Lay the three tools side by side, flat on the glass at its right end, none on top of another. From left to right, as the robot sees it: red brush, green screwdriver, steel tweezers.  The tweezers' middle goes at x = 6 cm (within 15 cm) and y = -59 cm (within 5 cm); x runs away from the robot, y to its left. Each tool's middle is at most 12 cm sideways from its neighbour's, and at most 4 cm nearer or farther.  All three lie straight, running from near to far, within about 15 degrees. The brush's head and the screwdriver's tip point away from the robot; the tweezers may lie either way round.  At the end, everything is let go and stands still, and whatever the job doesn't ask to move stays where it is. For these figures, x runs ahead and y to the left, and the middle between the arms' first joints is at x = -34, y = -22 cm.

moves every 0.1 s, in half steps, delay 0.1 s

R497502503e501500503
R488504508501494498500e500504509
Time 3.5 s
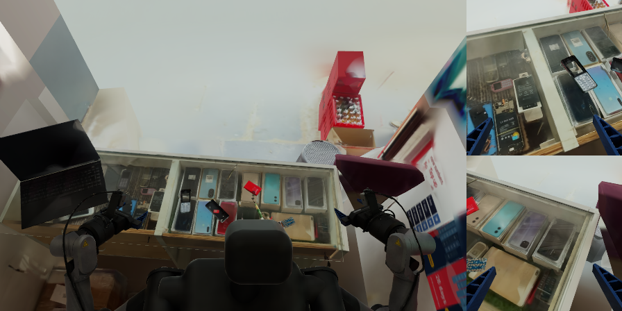C555 R608752375471561574593501536101e615744272 L403755374533560572592495462101e393744271

R471508515502486496500e501506518
R456512524503480495500e500510529
R445516530505474494500e500512538
R430516534506468492500e499514546
R416516539508462488500e499514555
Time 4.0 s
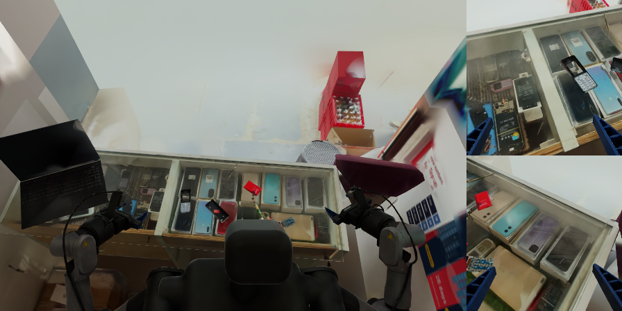C555 R598755380462561570586495552101e615746278 L403755374533560572592495462101e393744271

R403516539511456485500e498512563
R393516537512452483500e495510568
R385514535513448482500e494506574
R378512530516446479500e492502580
R373512523518442475500e489498581
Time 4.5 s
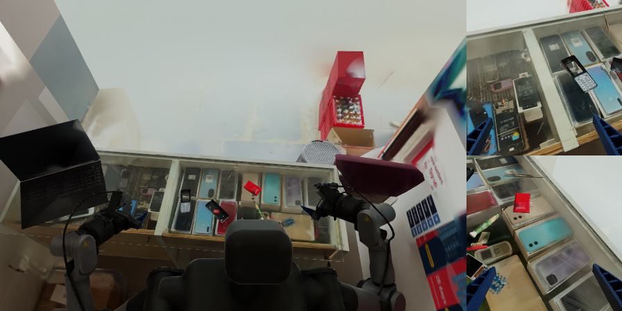C555 R572760389444561556554477581101e614748294 L403755374533560572592495462101e393744271

R372514514521438474500e486492584
R376514507521436472500e484486583
R381516500523436469500e481480584
R387518492527434466500e480474583
R398522486527434466500e478468578
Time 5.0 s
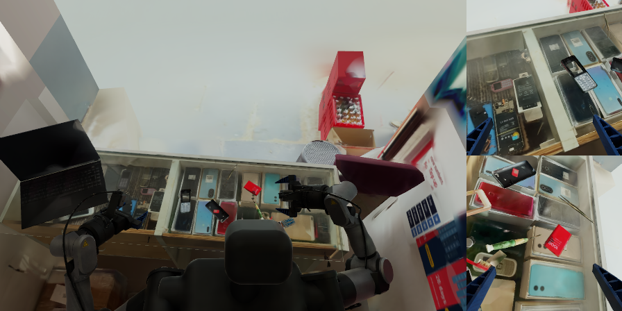C555 R540764391435569533494452588101e610745315 L403755374533560572592495462101e393744271

R411526483527436464500e477462575
R427530482528436462500e476458571
R441532480526436462500e474454565
R457534483526440462500e474450561
R473534487526442462500e476448553
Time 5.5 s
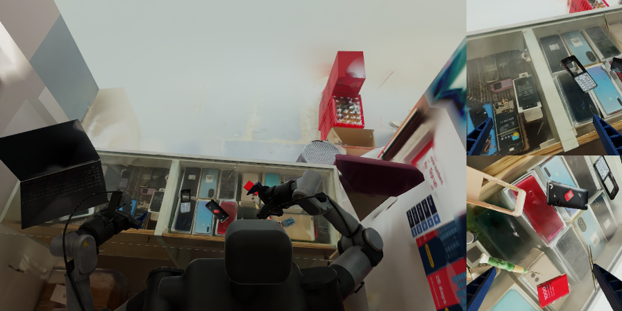C555 R520772386446583516433447552101e604736333 L403755374533560572592495462101e393744271

R488534492525446461500e476448548
R501532498522450462500e476448542
R513528501519452463500e477448536
R522526506517456464500e480450530
R526520510516462465500e482452525
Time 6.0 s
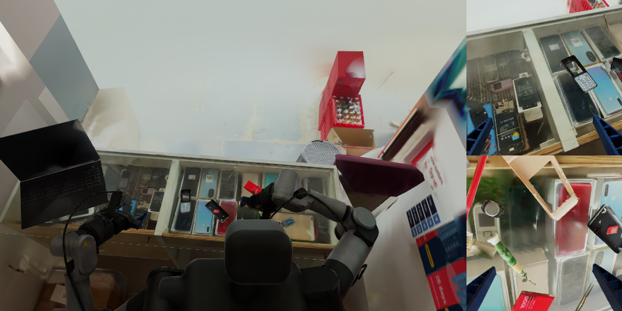C555 R519781384470594513405469502101e598723343 L403755374533560572592495462101e393744271

R530516512514468469500e485456519
R531512514513472473500e487462514
R531508514511476476500e491468511
R525504513508482482500e492474507
R519502511504488486500e493480506
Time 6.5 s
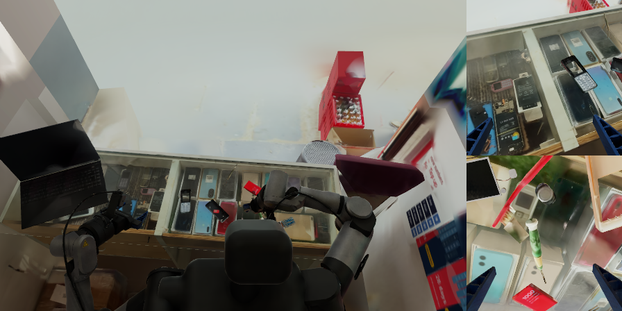C555 R526785386488598518403493475101e595714348 L403755374533560572592495462101e393744271

R512502508502494492500e496488505
R505500503e499496502
hold
hold
hold
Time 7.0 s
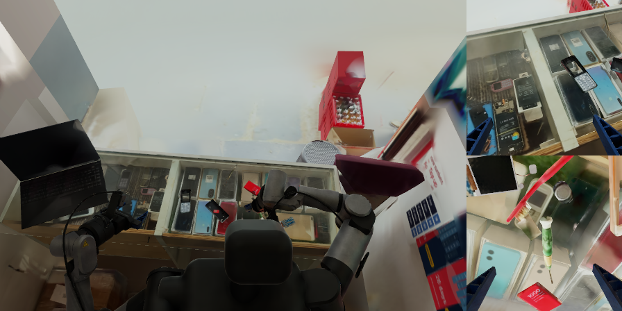C555 R528785388493598519405500470101e594712348 L403755374533560572592495462101e393744271

hold
R497504501500498500460
R497506503500496500460
R497508503502496501460
R497512503500498500462e496472505
R497512501498498499475e493466506
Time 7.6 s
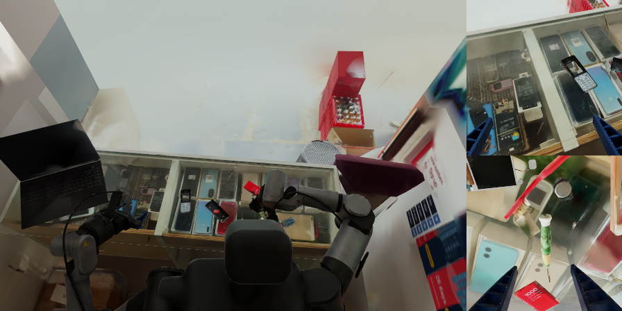C555 R527786388492598519406499467048e594712349 L403755374533560572592495462101e393744271

R502504510503498497490
R497506505
R497510503500498500500
R495510502e494484504
R499508502500498500500e494478504
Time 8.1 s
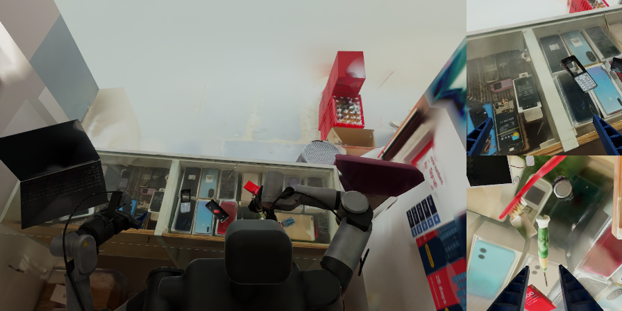C555 R526789389492598519406500465031e592708350 L403755374533560572592495462101e393744271

R503504503
R503506503
R502510501
R500512500
R501514498
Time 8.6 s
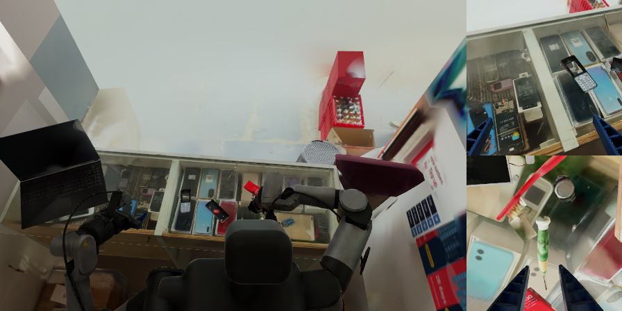C555 R526790389492598520407500464031e591706350 L403755374533560572592495462101e393744271

R501512498e495492502
R500512500e495490502
R501508503
R502510501
R502510501
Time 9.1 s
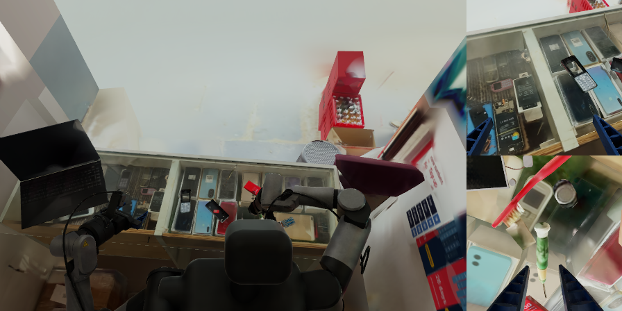C555 R526793389492598520407500464031e591706350 L403755374533560572592495462101e393744271

R500512500
R500512500
R501514498
R503514499
R501512498
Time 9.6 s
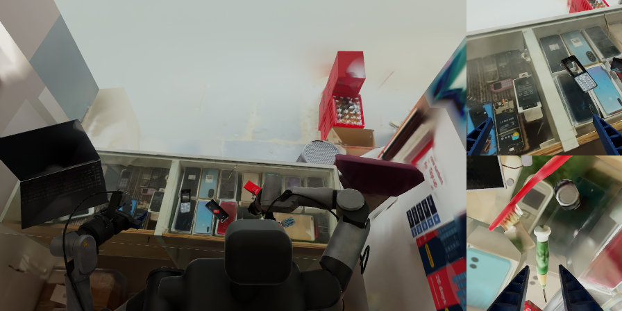C555 R526795389492598520407500464031e590707350 L403755374533560572592495462101e393744271

R500512500
R500512500
R503514499
R503514499
R501512498
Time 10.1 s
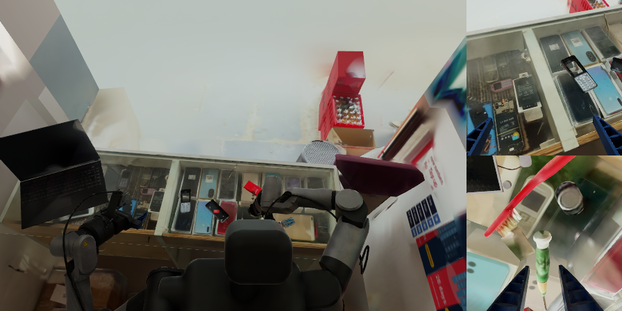C555 R526797389492598520407500464030e590708351 L403755374533560572592495462101e393744271

R500500500
R500500500
hold
hold
hold
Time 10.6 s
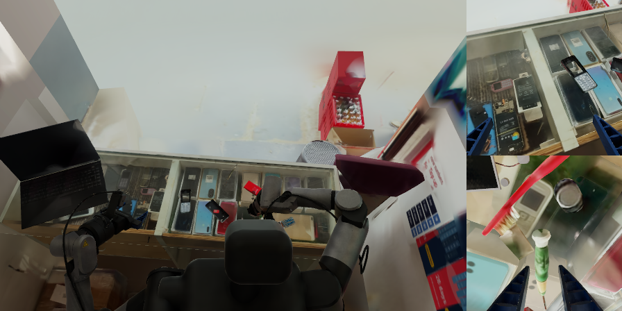C555 R526797389492598520406500465030e590709351 L403755374533560572592495462101e393744271

hold
R501500498500500500494
R501500498500500500494
R500500500500500500481
R502500501500500500483
R502500501500500500492
hold
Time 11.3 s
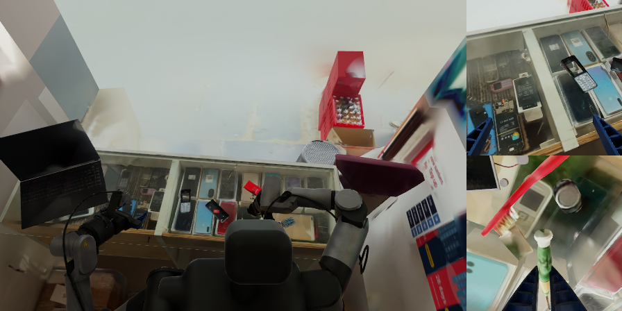C555 R526797389492598520407500464010e590708351 L403755374533560572592495462101e393744271

hold
hold
R500478500
R500456500
R517438506502494501500
R539432507503490499500
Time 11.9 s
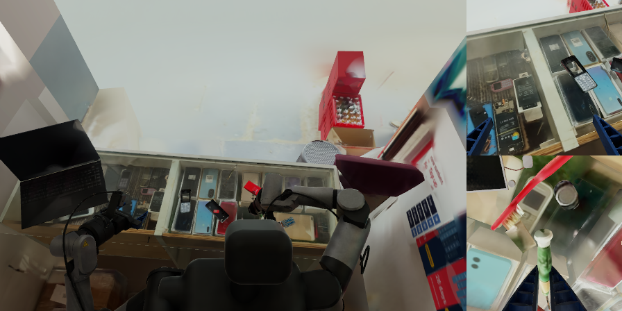C555 R526794389493598519406500465010e590706350 L403755374533560572592495462101e393744271

R551430508503492497500
R548430506503492499500
R528458506
R506484505
hold
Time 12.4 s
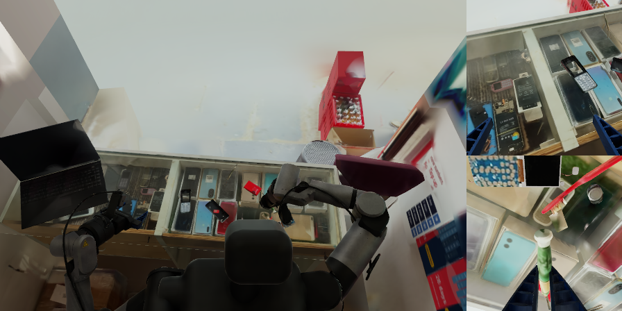C555 R537779390493598519409501458010e600698343 L403755374533560572592495462101e393744271

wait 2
R523508508499508502500e513502491
R590534524497526505500e545510464
R680564530496548505500e578516430
R742578514496560500500e588512408
R741570492499554497500e574504406
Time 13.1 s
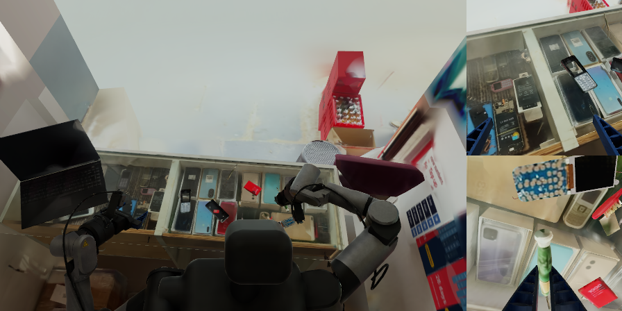C555 R554784394492598520403498474010e608699337 L403755374533560572592495462101e393744271

R675546479500536496500e546498433
R577522485498516495500e517500473
R515506496
hold
hold
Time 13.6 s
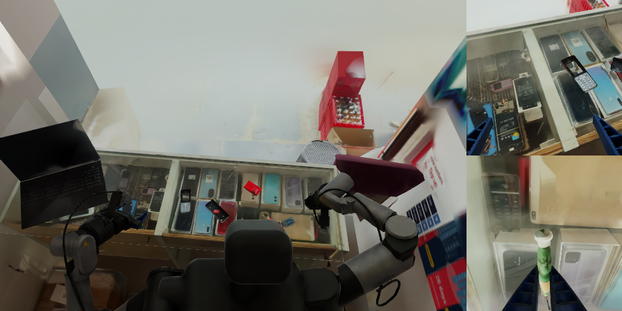C555 R589794393500598521400500501010e618700324 L403755374533560572592495462101e393744271

hold
R500510500
R500520500
R500518500
R502512496
R503504499500500500515
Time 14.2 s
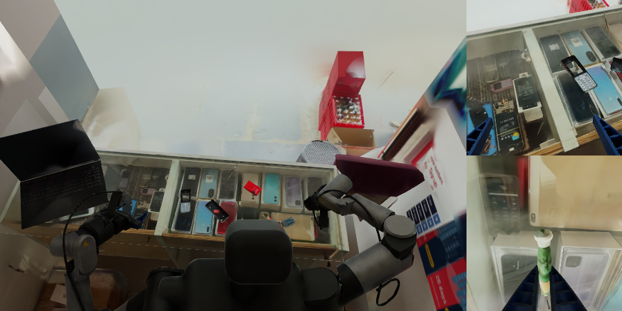C555 R589796393500598521400500500010e618701325 L403755374533560572592495462101e393744271

R500502500500500500515
R500502500500500500509
hold
hold
hold
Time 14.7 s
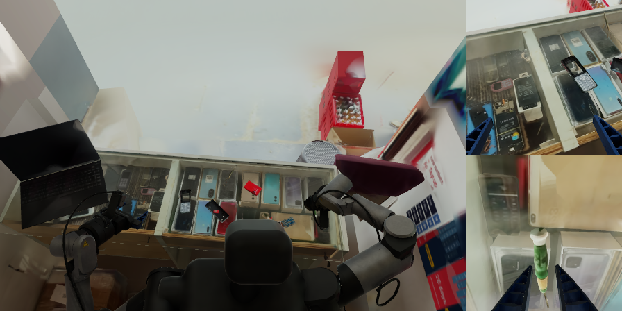C555 R589797393500598521400500500024e618700324 L403755374533560572592495462101e393744271

hold
R500478500
R500456500
R489440499503508503500
R478440494502516505500
R475440493500518504500
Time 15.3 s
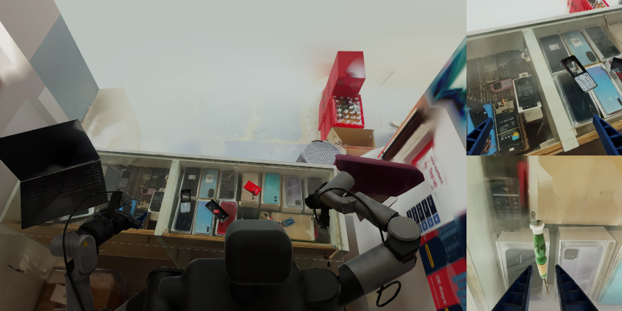C555 R588789391500598520400499505024e618698323 L403755374533560572592495462101e393744271

R472438494503518503500
R483460499503556512500
R493486501502594521500
R500496500500558513500
R497496501501510503500
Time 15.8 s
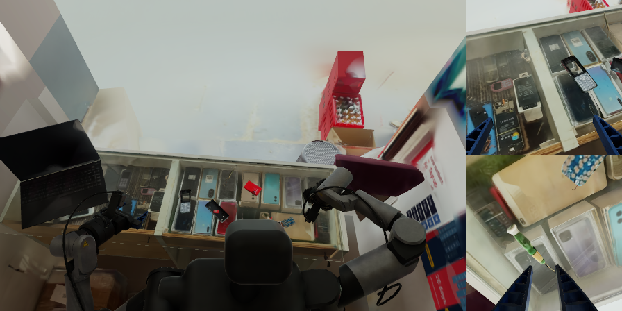C555 R584781390500598520415489551024e618694322 L403755374533560572592495462101e393744271

hold
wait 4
R486502498497498501500e496502509
R443512489494498504500e485508528
R393524475489496506500e469516554
R355530456485492504500e451522574
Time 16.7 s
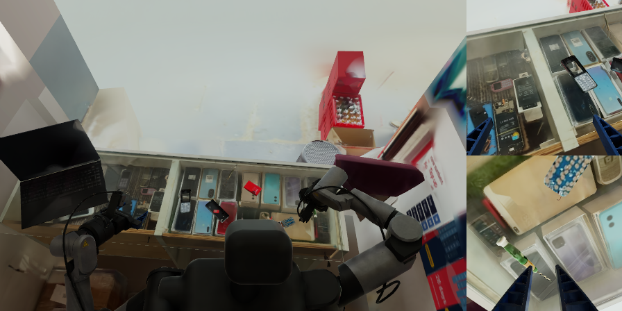C555 R576782388498598518416489554024e616696326 L403755374533560572592495462101e393744271

R340530437481492502500e436524583
R342526423482490501500e425522582
R361522414484488497500e420520573
R387518415487488494500e421516561
R420512430492492494500e433512544
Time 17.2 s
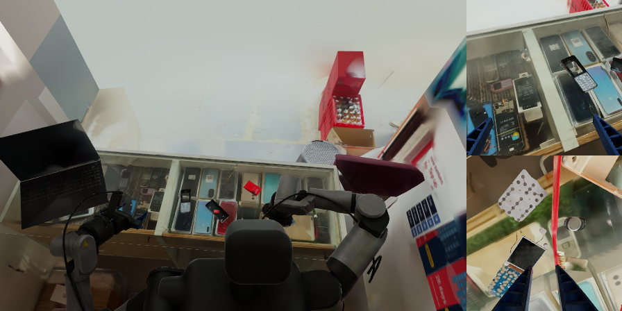C555 R539789371497600503414496551024e600701344 L403755374533560572592495462101e393744271

R454506457495494496500e457506526
R483502484e482502510
R497502497
hold
hold
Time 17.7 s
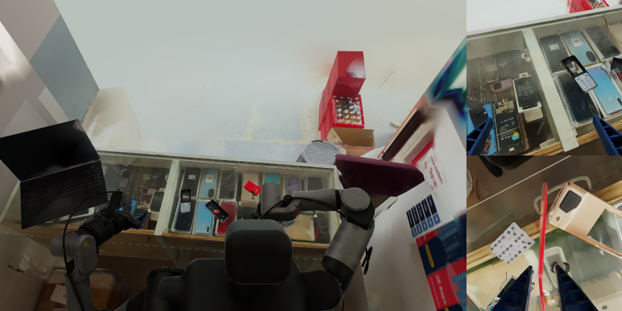C555 R530790363499600500412500548024e592702349 L403755374533560572592495462101e393744271

hold
R502528496500508500500
R500554496500516500500
R502544492498510499500
R501520494e491492505
R498506499500500500482e492484503
R502500501501500498482
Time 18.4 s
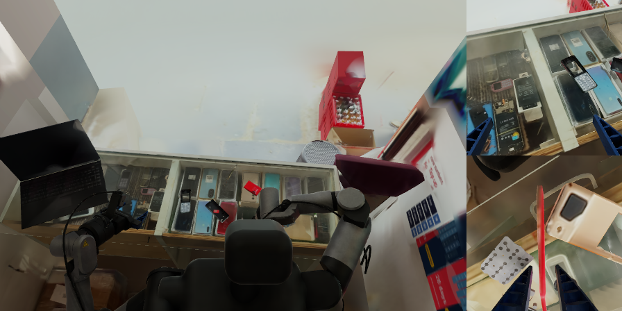C555 R530797362499600500416500554019e591705350 L403755374533560572592495462101e393744271

R500500500500500500492
hold
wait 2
R500478500
R500456500
R518438519502482501500
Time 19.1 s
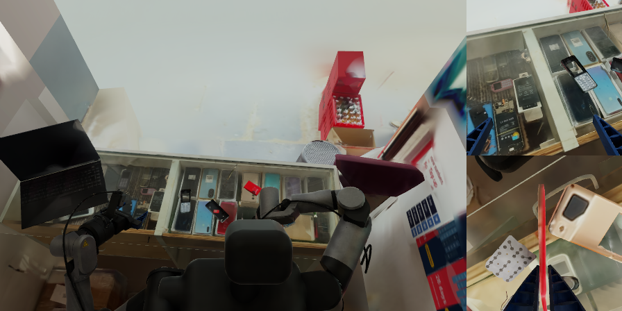C555 R531795362500600499416501554008e591702350 L403755374533560572592495462101e393744271

R534432531502466501500
R526458525502434501500e520458481
R506484511502402501500e504472491
R503498503501394498500
R501498503500394500500
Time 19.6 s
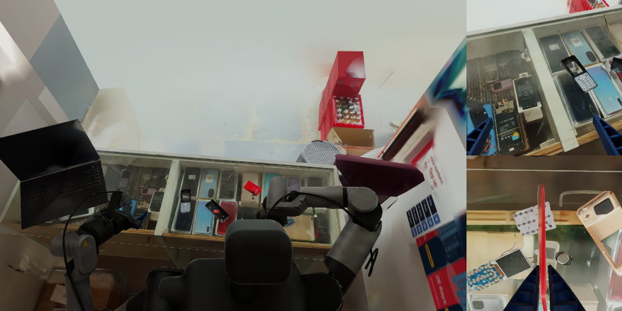C555 R535785366500600499400500494008e595694347 L403755374533560572592495462101e393744271

R502500501500442500500
R502500501500490500500
hold
hold
R507502508500504500500e505502498
R522506530499512502500e511506494
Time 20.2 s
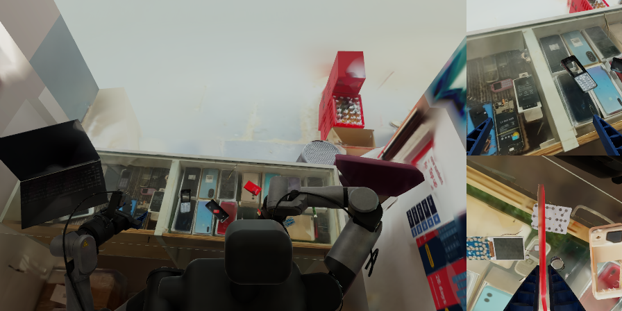C555 R535785366500600499409500459008e595695346 L403755374533560572592495462101e393744271

R545512560499520502500e518510489
R573518582497528501500e524514487
R598524589497534501500e528518482
R618526587500536500500e532518479
R630526575500536500500e530516478
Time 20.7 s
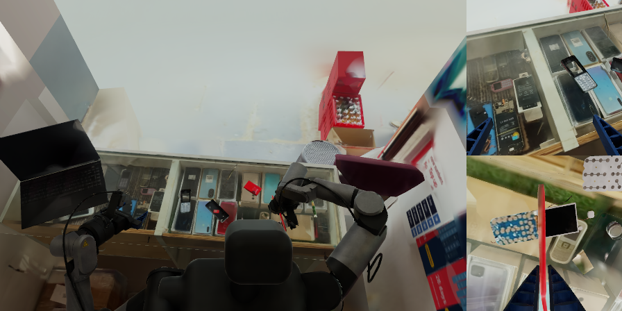C555 R552788384499600499402499479008e600697343 L403755374533560572592495462101e393744271

R627522558501532498500e526514481
R609516541502526496500e520510485
R568510520501516498500e511506490
R528506506500506500500e504504495
R506502501
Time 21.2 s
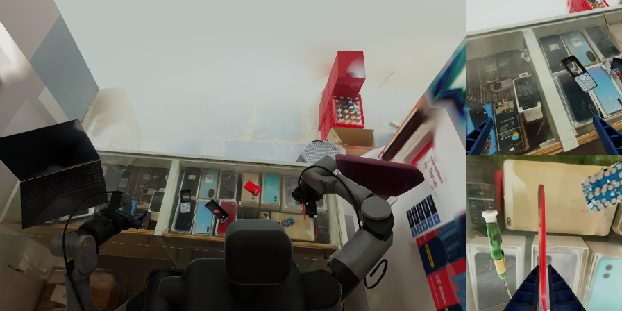C555 R576792396500600500400500500008e605700340 L403755374533560572592495462101e393744271

hold
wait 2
R500516500
R500532500
R499528497
R501514498
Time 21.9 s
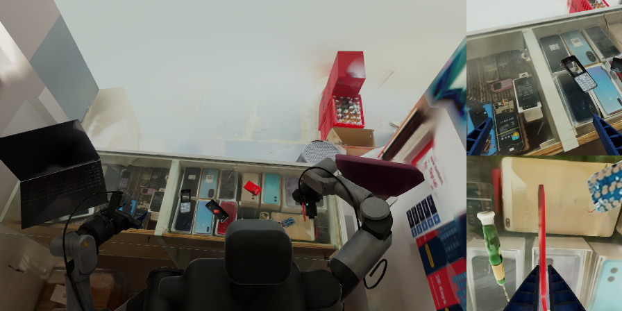C555 R577796396500600500400500500008e605702340 L403755374533560572592495462101e393744271

R500504500500500500517
R500502500500500500517
R500502500500500500510
hold
hold
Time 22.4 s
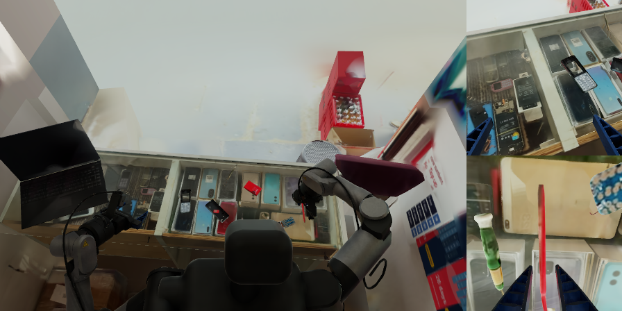C555 R577797396499600500400499500024e605702340 L403755374533560572592495462101e393744271

hold
R500480500
R500458500
R479436512500518500500
R456428524502534501500
R466454522502566501500
R489482510502598501500e485476509
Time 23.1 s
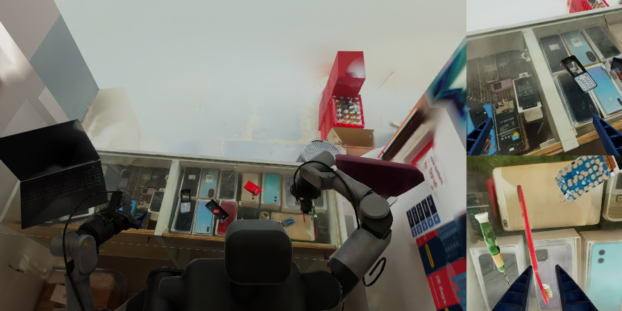C555 R573786397499600499403500522024e603698341 L403755374533560572592495462101e393744271

R500498500501608498500e489478504
R499496502501606498500
R497496503500604500500
R499496502500606500500
R499496502500606500500
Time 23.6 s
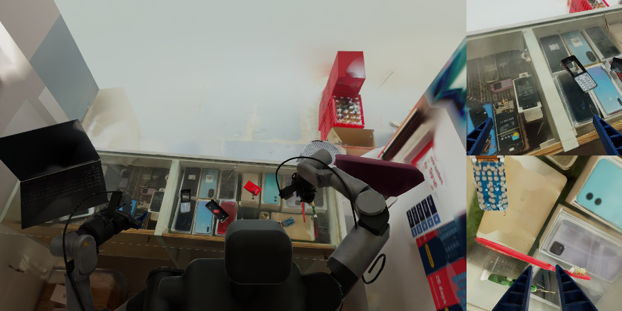C555 R572785398500600500469500595024e600694343 L403755374533560572592495462101e393744271

R499498502500606500500
R498498504501606498500
R498496504501608498500
R498496504502606501500
R499496502502606501500
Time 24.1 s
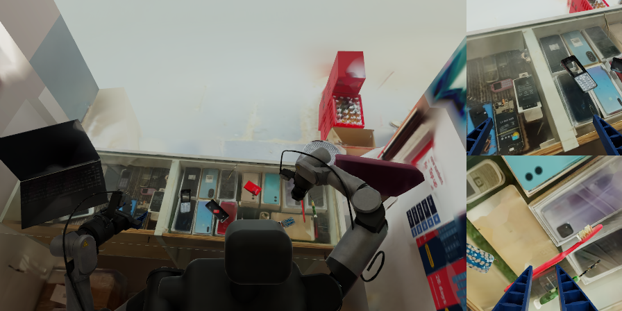C555 R572785398500600500566500575024e598693344 L403755374533560572592495462101e393744271

R500498500500558500500
R499498502500512500500e503508499
R497498501e504510500
R498500499
R502498501
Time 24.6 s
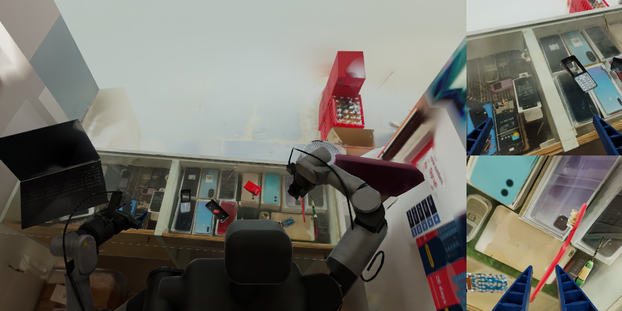C555 R571785398500600500588500547024e598693344 L403755374533560572592495462101e393744271

R497498507503500499500e497500503
R486498522506500496500e489506510
R468498545511500494500e476514520
R449500563518500495500e462522529
R431500574522502495500e452528533
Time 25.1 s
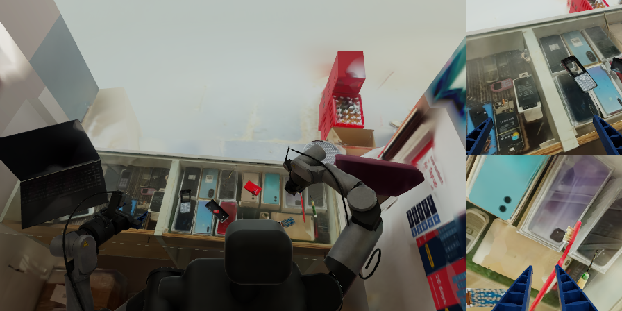C555 R568784405503600507589494546024e594696347 L403755374533560572592495462101e393744271

R410498582525504498500e441536537
R390498586528506502500e431544536
R377500582528510506500e423550533
R366500571528514511500e419554527
R362502560527518517500e418556520
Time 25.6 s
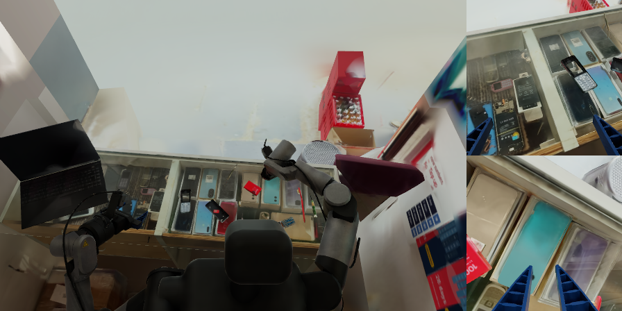C555 R543783427506595532592483536024e578705355 L403755374533560572592495462101e393744271

R360506546523520522500e417558513
R370510533519522522500e416556505
R379514519513524524500e419554498
R394518506511524525500e427550491
R409522496507524523500e435544488
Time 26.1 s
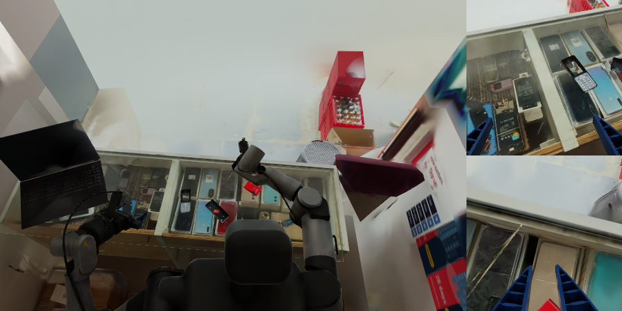C555 R513784438499587549598492516024e558718357 L403755374533560572592495462101e393744271

R427526491502522519500e443538485
R443524489500520515500e449530486
R459520488499514513500e466522489
R476514489498508508500e484514492
R494508495e493506497
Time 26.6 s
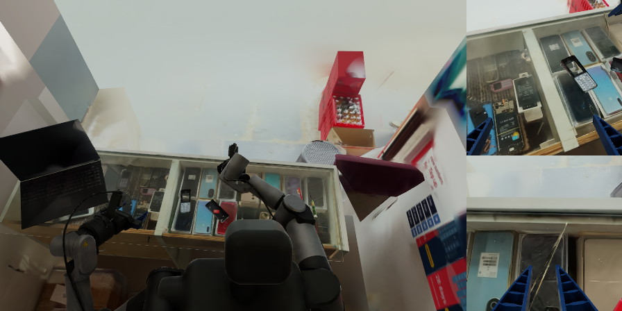C555 R495788437495584554600508498024e545726354 L403755374533560572592495462101e393744271

hold
hold
hold
hold
hold
hold
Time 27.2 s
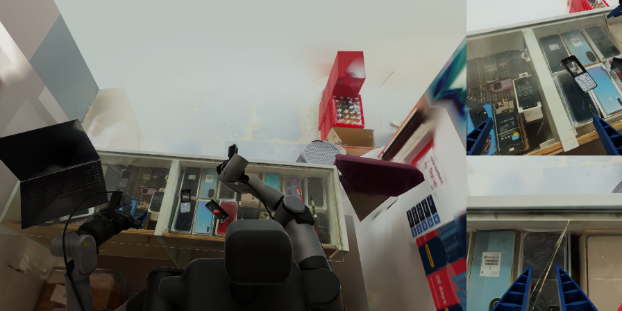C555 R495789436494584554600509496024e544727354 L403755374533560572592495462101e393744271

hold
R500504500
R500508500
R500510500
R499510502
R499510502
R500510500
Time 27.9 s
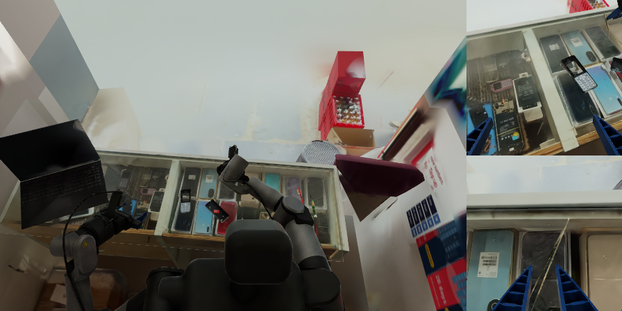C555 R495791436494584553599509496024e544728354 L403755374533560572592495462101e393744271

R500510500
R500512500
R500510500
R500510500e492514494
R499510502e490514493
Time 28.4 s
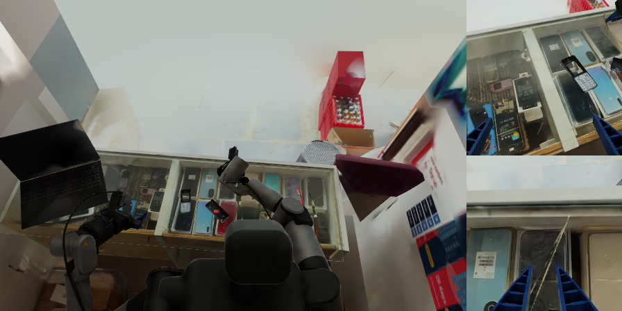C555 R495793437495584554600509496024e543729353 L403755374533560572592495462101e393744271

R497514497
R500510500
R499508502
R499508502
R500508500
